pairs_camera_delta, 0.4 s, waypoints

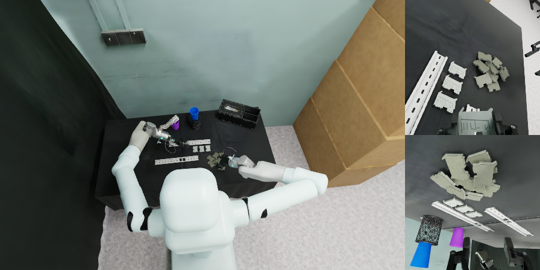R 100 159 1318, -51 4 86, -52 78 -34, 46. L -109 56 1388, 83 33 44, 30 40 -87, 47. Camera 1336, -2 -52 -85

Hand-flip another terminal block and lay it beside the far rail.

R: position x=+21 y=+28 z=+25 rotation rx=-7.5 ry=+18.3 rz=-6.8 grip=+1 | L: position x=-3 y=+13 z=+44 rotation rx=+18.2 ry=-4.3 rz=+16.8 grip=-11
